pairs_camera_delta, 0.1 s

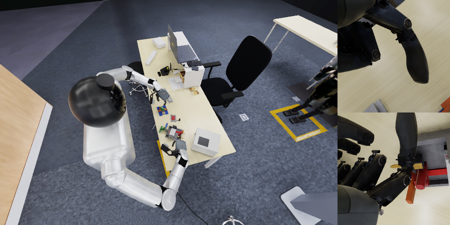R 30 285 1025, -34 51 79, 6 -83 56, 38, tips 22 90 51, 6 152 133, -22 87 78, -43 102 82, -63 120 75. L -71 -96 1252, -4 53 85, -82 -50 27, 58, tips 20 -58 57, 16 -154 141, -18 -101 59, -38 -117 63, -56 -130 67. Camera 1081, 0 -56 -83

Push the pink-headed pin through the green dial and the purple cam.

R: position x=+0 y=+0 z=+0 rotation rx=+0.0 ry=-0.1 rz=+0.0 grip=+2 thumb thumb_x=+0 thumb_y=+0 thumb_z=+0 index index_x=+0 index_y=+0 index_z=+0 little little_x=+0 little_y=+0 little_z=+0 | L: position x=-3 y=-15 z=+2 rotation rx=+0.6 ry=-1.9 rz=-1.2 grip=-1 thumb thumb_x=+0 thumb_y=+0 thumb_z=+0 index index_x=+0 index_y=+0 index_z=+0
